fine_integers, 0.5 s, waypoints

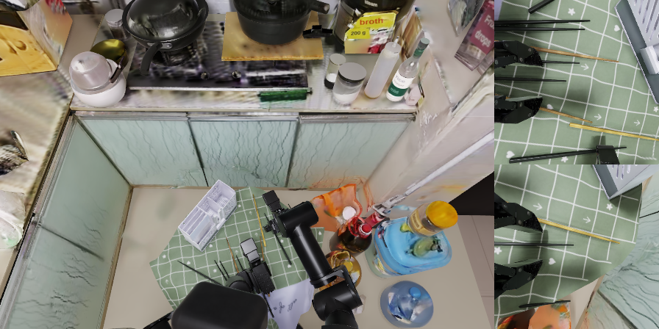R 486 -138 35, 27 13 -95, 46 -89 1, 19. L 305 -57 33, 28 12 -95, 45 -89 2, 19. Camera 73 -44 1312, 48 2 -87, 2 -100 -1
48637,-13760,3476,-29613,-7165,-4598,1898,30533,-5702,3335,-29713,-7141,-4669,1852

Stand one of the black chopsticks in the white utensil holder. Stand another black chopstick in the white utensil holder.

48645,-13439,2357,-29640,-7336,-4287,1888,31083,-5204,2241,-29822,-6958,-4304,1856
